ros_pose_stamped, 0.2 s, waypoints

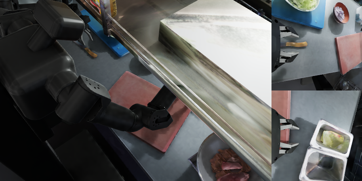R 575 -239 42, 35 12 -93, 32 -95 0, 49. L 346 394 104, 5 -46 -89, -100 -9 -1, 52. Camera -113 -656 1171, 36 45 -82, 78 -62 0
right_pose: {position: {x: 0.5753, y: -0.2394, z: 0.0416}, orientation: {x: -0.969, y: -0.159, z: -0.187, w: 0.030}}
right_gripper: {position: 0.0492}
left_pose: {position: {x: 0.3459, y: 0.3940, z: 0.1041}, orientation: {x: 0.718, y: -0.654, z: 0.177, w: 0.157}}
left_gripper: {position: 0.0520}

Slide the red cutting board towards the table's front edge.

right_pose: {position: {x: 0.5720, y: -0.2396, z: 0.0207}, orientation: {x: -0.970, y: -0.158, z: -0.184, w: 0.030}}
right_gripper: {position: 0.0504}
left_pose: {position: {x: 0.3457, y: 0.3940, z: 0.1038}, orientation: {x: 0.719, y: -0.654, z: 0.176, w: 0.157}}
left_gripper: {position: 0.0522}
